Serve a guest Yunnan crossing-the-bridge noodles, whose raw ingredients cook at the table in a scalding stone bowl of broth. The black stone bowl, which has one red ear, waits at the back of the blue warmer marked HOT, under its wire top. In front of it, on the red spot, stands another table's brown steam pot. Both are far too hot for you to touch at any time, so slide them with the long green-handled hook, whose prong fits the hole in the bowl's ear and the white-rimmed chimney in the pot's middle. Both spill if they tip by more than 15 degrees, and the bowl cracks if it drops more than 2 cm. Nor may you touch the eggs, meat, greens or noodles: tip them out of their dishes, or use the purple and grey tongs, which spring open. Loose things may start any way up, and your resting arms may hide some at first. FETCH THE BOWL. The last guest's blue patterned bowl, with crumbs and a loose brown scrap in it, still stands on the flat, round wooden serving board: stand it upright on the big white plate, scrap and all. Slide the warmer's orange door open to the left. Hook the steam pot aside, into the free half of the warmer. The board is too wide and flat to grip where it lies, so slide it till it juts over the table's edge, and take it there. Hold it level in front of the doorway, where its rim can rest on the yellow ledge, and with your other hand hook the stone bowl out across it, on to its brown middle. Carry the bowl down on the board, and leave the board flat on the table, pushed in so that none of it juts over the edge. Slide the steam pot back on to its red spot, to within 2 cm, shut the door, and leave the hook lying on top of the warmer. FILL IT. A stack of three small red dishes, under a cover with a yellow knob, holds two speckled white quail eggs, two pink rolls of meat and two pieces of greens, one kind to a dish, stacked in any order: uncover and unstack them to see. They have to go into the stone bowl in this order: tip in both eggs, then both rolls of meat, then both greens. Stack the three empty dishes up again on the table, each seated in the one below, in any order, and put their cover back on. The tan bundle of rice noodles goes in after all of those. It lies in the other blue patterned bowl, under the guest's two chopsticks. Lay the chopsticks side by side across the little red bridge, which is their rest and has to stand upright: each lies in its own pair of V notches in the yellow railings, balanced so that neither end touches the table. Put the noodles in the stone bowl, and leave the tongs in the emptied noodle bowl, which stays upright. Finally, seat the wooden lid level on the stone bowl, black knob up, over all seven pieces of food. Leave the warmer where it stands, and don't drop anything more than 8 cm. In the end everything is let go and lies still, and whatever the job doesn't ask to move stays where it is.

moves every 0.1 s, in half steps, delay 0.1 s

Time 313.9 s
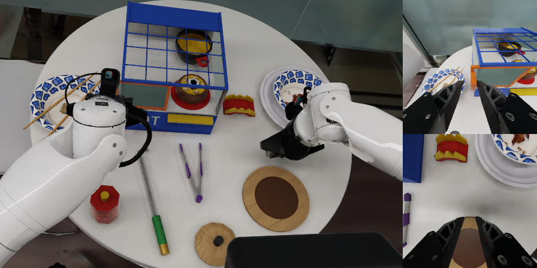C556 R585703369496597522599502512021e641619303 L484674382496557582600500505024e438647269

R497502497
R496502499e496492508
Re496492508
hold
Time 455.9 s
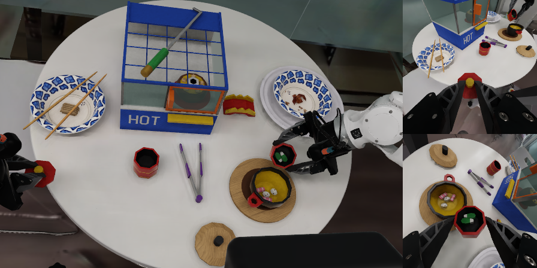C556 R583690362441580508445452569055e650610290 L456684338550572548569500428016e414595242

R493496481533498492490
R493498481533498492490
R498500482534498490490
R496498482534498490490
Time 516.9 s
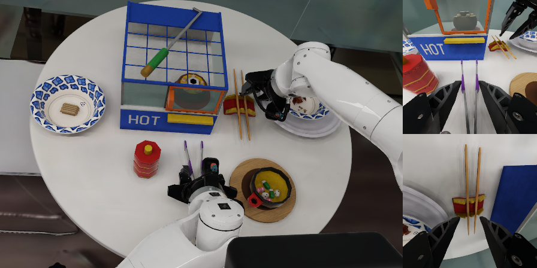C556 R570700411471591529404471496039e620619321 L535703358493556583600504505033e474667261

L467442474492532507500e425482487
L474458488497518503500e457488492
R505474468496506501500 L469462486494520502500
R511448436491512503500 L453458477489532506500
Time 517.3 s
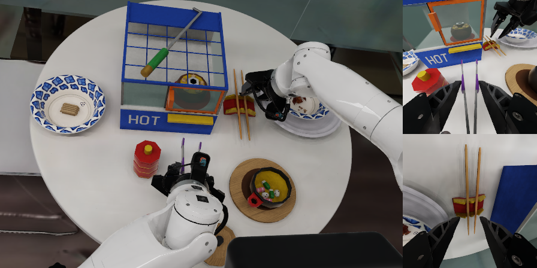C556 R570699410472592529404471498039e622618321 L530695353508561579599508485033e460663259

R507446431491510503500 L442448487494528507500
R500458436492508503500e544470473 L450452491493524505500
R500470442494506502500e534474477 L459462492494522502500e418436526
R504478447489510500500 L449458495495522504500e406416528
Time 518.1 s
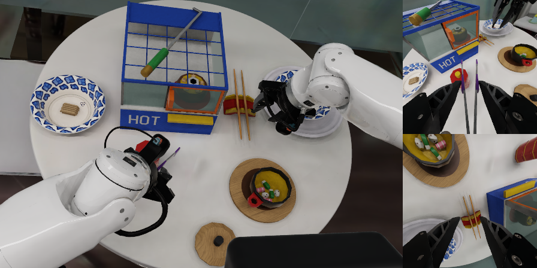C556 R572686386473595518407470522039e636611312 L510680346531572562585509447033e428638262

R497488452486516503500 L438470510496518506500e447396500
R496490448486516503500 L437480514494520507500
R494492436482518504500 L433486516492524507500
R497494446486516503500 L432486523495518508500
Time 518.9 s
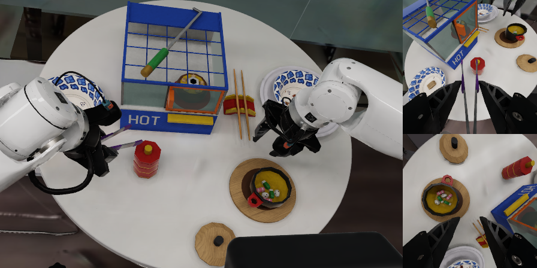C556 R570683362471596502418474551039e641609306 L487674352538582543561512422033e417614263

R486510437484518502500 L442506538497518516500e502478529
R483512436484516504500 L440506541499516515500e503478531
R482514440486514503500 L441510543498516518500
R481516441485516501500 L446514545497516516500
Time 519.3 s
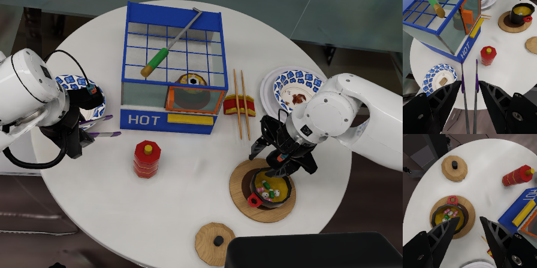C556 R567685350469595496426478563039e643610303 L475675359534587537549518415033e418611269

R476516441484516504500 L443514548497516516500
R486512462491510503500 L460508530497510510500
R486516461490510502500 L465508532498510511500
R476520447485516501500 L456516542499518515500
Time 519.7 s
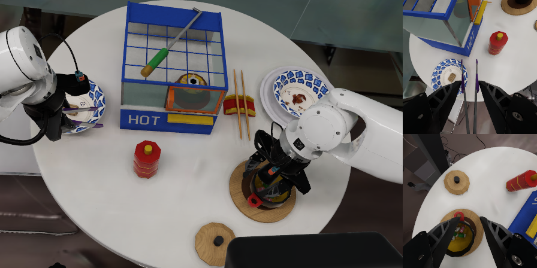C556 R563688340466594491433483572039e644611302 L466678366529590532537520409033e420610276

R474522441484516504500 L453516545499516515500
R470524443484514504500 L453516541497516516500
R471528438484516502500 L458516543496518518500
R469524443484514504500 L461516540497516516500
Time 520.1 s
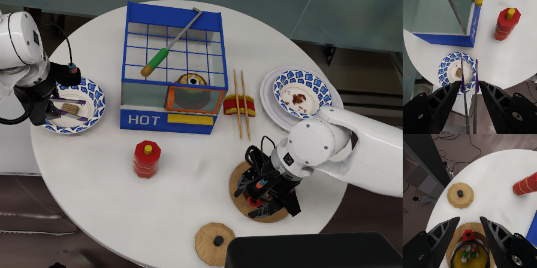C556 R558692329463592485443491582039e644613301 L457681375522594527522522405033e425610284

R469524445486512503500 L466518540497516514500
R471526451488512502500 L466520540494516513500
R474524452488510502500 L473518537495514510500
R481518464490508502500 L475514530497510510500
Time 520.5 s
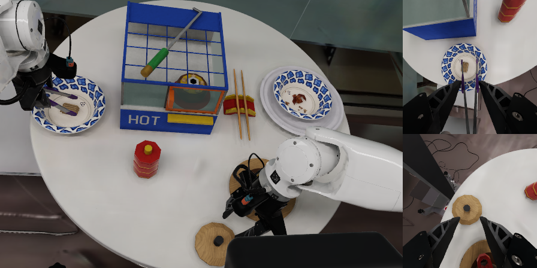C556 R552697318460589480452498587039e643617301 L451685383516596521507521402033e431610294

R489510481496504501500 L482514526497510510500
R495504493 L489512521496510508500
L494510517496508506500
L493508515498506505500
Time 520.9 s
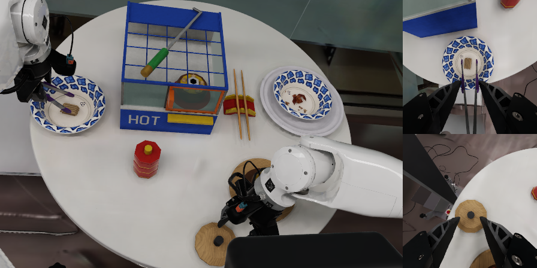C556 R550698315458588479454500589039e642618301 L449689388512598518498518402033e437610300

L494506513499506504500
L493506511499506504500
L495504510499504504500
L495504510498504505500
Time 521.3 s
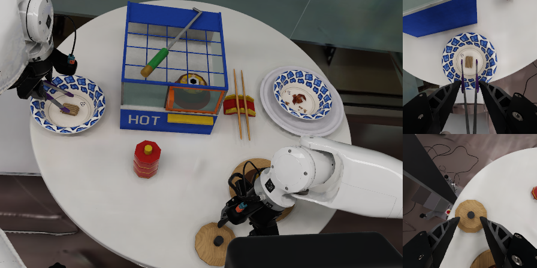C556 R550699315458588479454500589039e642618301 L448690390510598516493517402033e441611303

L495504510499504503500
L496502508
L494498502
hold
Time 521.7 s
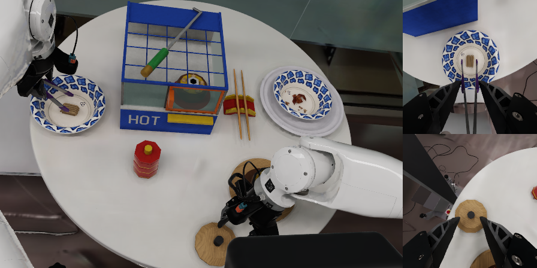C556 R550699315458588479454500589039e642618301 L448691391509598515491516402033e444611305

hold
hold
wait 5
R496508499 L501510502
R492518496 L499518504
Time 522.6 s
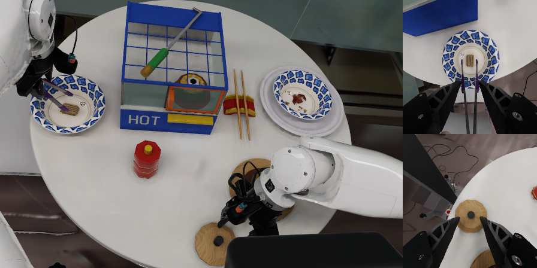C556 R550699315458588479454500589039e642619301 L447691392509598515491516402033e444611305

R490524495 L500524500
R490522497 L499522498
R493514498 L499516498
R496512499 L499514498
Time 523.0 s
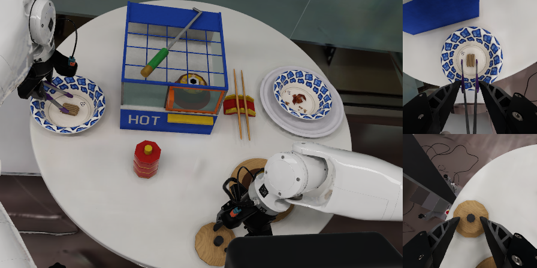C556 R548703314458588479454500589039e641621302 L447694392509598516491516402033e446612306

R496514501 L499514498
R496514499 L501514497
R496512499 L501512497
R497510499 L501512497
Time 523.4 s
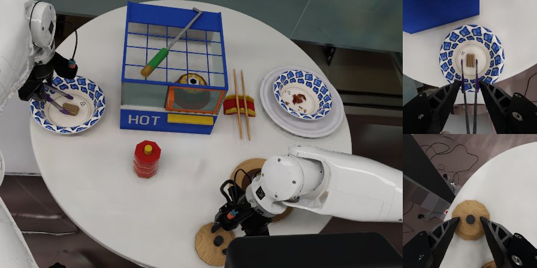C556 R548705314459589479454500589039e640622303 L447696392509598516491516402033e447613307

R498512501 L501514497
R498510501 L501512497
R498504501 L499508498
L499504498
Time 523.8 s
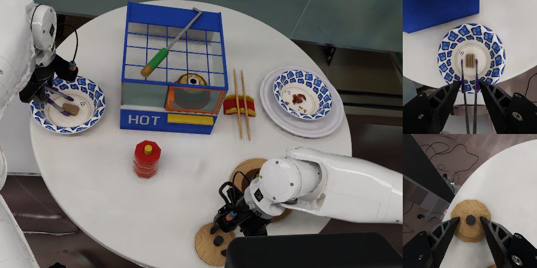C556 R548707314459589479454500589039e639623303 L447698392509598516491516402033e447613307

L501504497
L501504497
L499504498
L497504499
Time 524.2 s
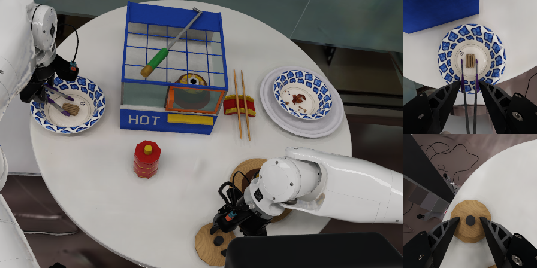C556 R548707314459588479454500589039e639623303 L447698392509598516491516402033e447614307

L499504498
L501504497
L501504497
L499504498
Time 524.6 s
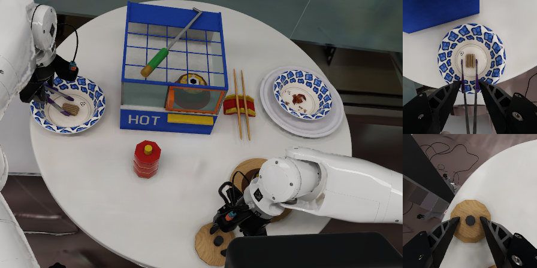C556 R548707314459588479454500589039e639623303 L447698392509598516491516402033e447614307

L499504498
L499504498
L499504498
L499504498
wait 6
R500502500500502500495 L501502497498500501495
R500502500500502500495 L503502497498500501495
R500502500500500500490 L501502497500500500490
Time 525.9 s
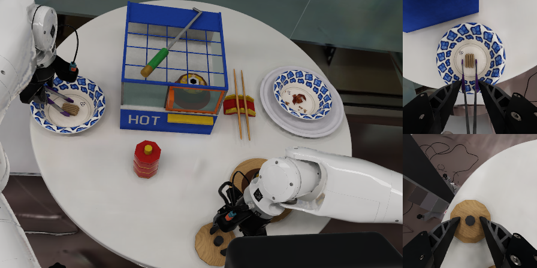C556 R547707314458588479454500589036e639623303 L447698392508599515491516402030e448614307

R500502500500500500490 L499500498500500500490
R500502500500500500490 L497500499500500500490
R500500500500500500490 L497500499500500500495
R502500499500500500490 L497500499500500500495
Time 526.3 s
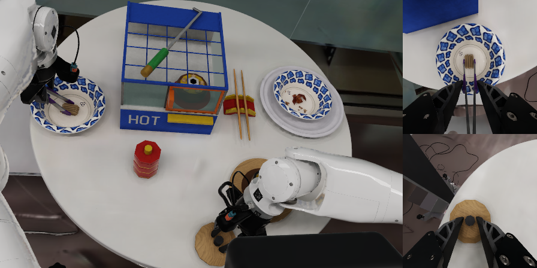C556 R547708314458588479454500589022e639623303 L448698392509599515490516402026e448614307

R502500499500500500490 L497500499500500500495
R502500499500500500491 L499500498500500500505
R502500499500500500495
R502500499500500500495
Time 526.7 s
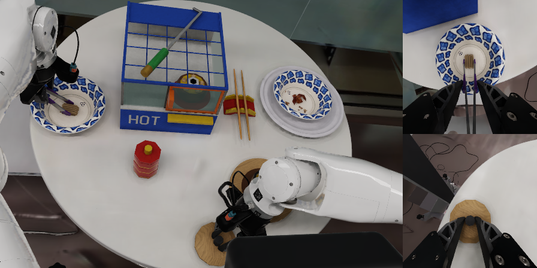C556 R547708314458588479454500589018e639623303 L447698392509599515490516402026e447614307

R502500499500500500495
R500500500500500500505
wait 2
R506478498 L501484496
R512456498 L501466491
R513444502 L504454494
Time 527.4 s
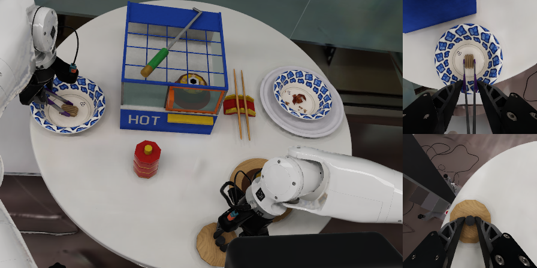C556 R549705313458588478454500589018e640621302 L447697390508599514491515402026e446613306

R513444500 L509454495
R509466501 L509464497
R503490501 L506474500
L504480501
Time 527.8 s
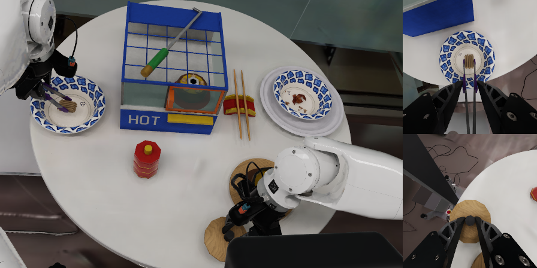C556 R551696313458588479454500589018e643617300 L447690389508599514490515402026e441610303

L504482501
L504482501
L504482501
L503484501
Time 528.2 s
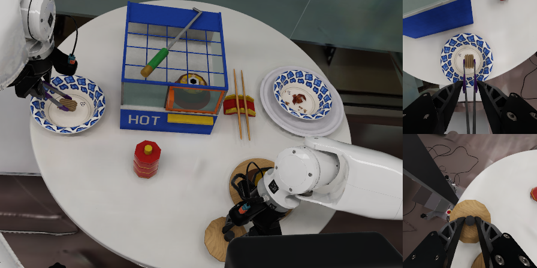C556 R551696313458588479454500589018e643617300 L448688388508599514490515402026e440609303

L503490503
L503492503
L503494503
L503494503
L503494503
L503494503
L503494503
L503494503
L501496504
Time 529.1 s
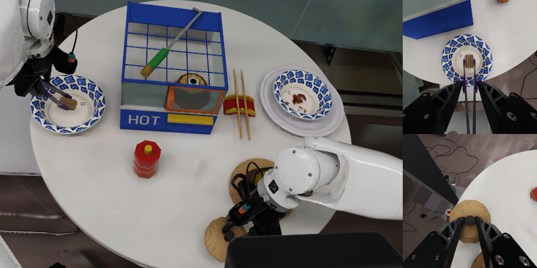C556 R551696313458588479454500589018e643617300 L448686388508599515490515402026e439608302

L501498502
hold
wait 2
R519484510 L514492474497506492500
R538470522 L522484445493512488500
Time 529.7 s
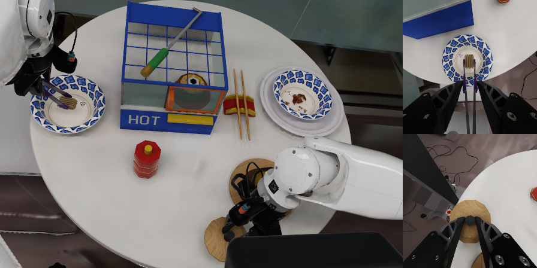C556 R551696313458588479454500589018e644617299 L449686387510599514490515402026e438608301

R543466529 L520484437493514486500
R545474530 L529492438493514486500
R549478535 L532498437492514484500
R549482535 L533498439492514484500
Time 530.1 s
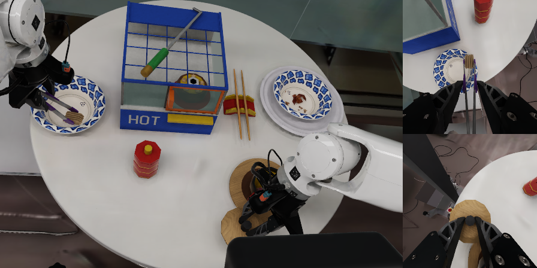C556 R560690318458588478454500589018e648612295 L454683375521597508482512402026e431607294

R549486535 L534502441495504485500
R554488536 L540508441496496484500
R552488536 L538510441495496485500e473492461
R552492536 L541512444496492484500e478494463
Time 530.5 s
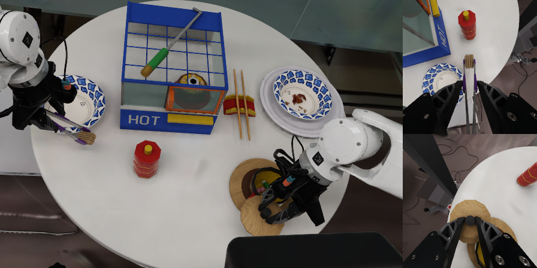C556 R570687325458588478454500589018e650608291 L461683363533594504482510402026e425608286

R554494538 L542518446497488486500
R554494536 L544520446495488487500
R552496536 L547520449495490487500
R554496536 L550522450497488486500
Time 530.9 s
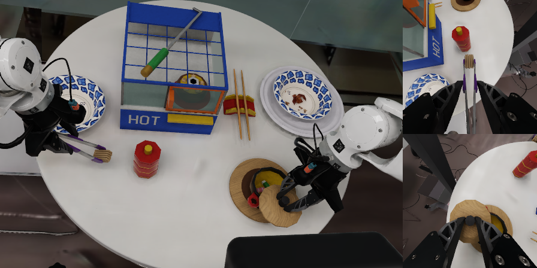C556 R580686331458588478454500589018e651606289 L470686353542591505492510401026e421608278

R552496536 L547524453497488486500
R552498536 L553520457496490484500
R554500538 L558518460496488484500
R552500536 L556516462495488487500
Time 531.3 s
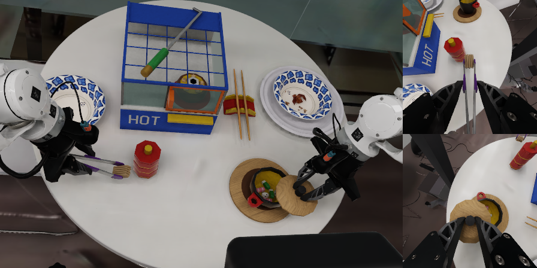C556 R590686338458588478454500589018e652606288 L481689345551585508502508400026e419609273

R550500537 L559512468495490487500
R550502537 L566508476496490489500
R549502535 L565506479497490491500
R549502535 L569498485495500498500
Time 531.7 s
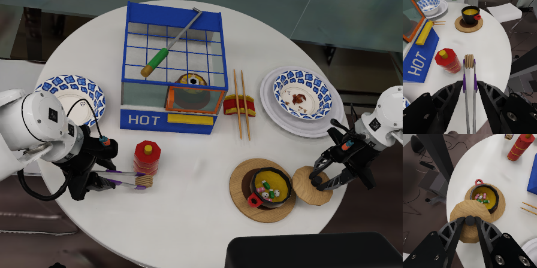C556 R601686345458588479454500589018e651606290 L493691339558581511511505401026e419611272

R550504537 L569496492494506507500
R549504535 L570490500498506507500
R527502520 L567486508498506507500
R507500508 L566484512496506508500
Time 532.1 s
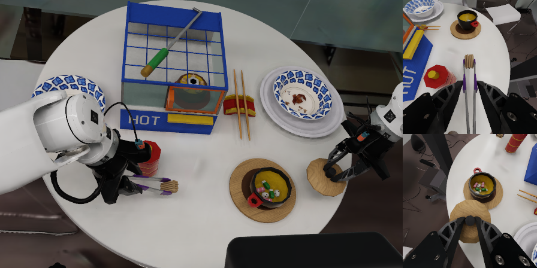C556 R610687351458588479454500589018e650607292 L507690338555583507510502400026e423614279

Re498488507 L563482515496506508500
Re498486507 L562482518496506508500
L563482522496504508500
L561484520498504505500
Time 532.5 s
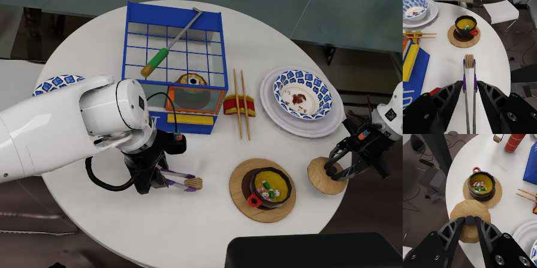C556 R610687352458588479454500589018e650605293 L521686341550586502506499400026e431616292

L562486518496506506500
L564488517495506508500
L563490515496504508500
L562494513502504506500
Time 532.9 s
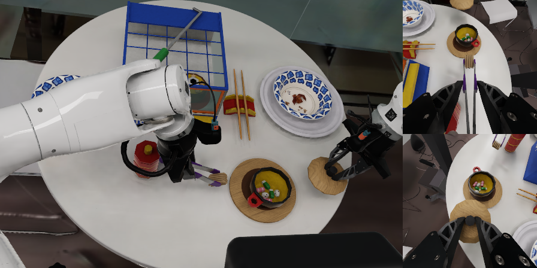C556 R610687352458588479454500589018e650605293 L534683345546589498502497400026e443616303

L566496512505508507500
L564498511507508506500
L563502509513508502500
L563506509517510500500e542488523
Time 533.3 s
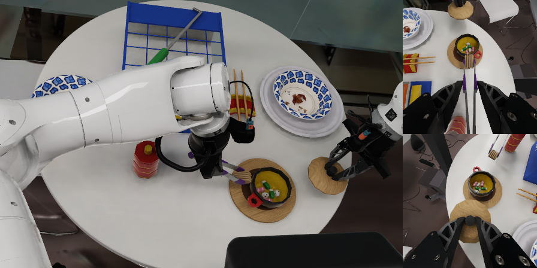C556 R610687352458588479454500589018e650605293 L548682347543590500497501400026e455615310

L560508501515512501500e540486522
Re499488504 L533506503511508502500
Re498486505 L526508501509504501500
L530508502511504500500
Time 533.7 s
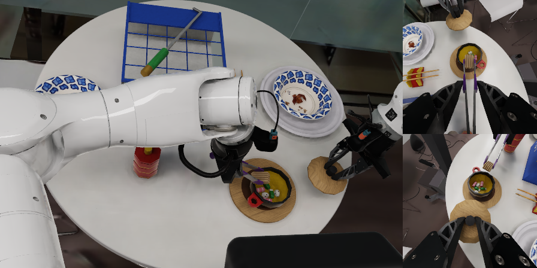C556 R610687352458588479454499589018e650604293 L558682348544590506491511401026e462614314

L532510495508506499500
L522510496506506500500e518488508
L518508498504504501500e516482509
L513506502505502502500
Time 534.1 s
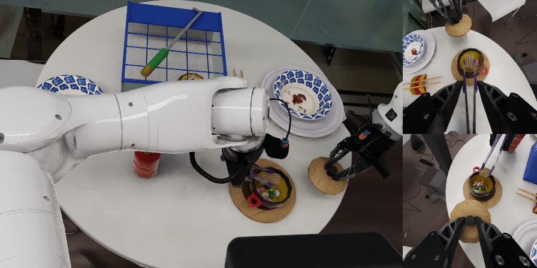C556 R610687352458588479454500589018e650603294 L564683348545589510488517402026e465614315

L511506500
L511506500504502501500
L511506500
L512508498503504501500e511486507
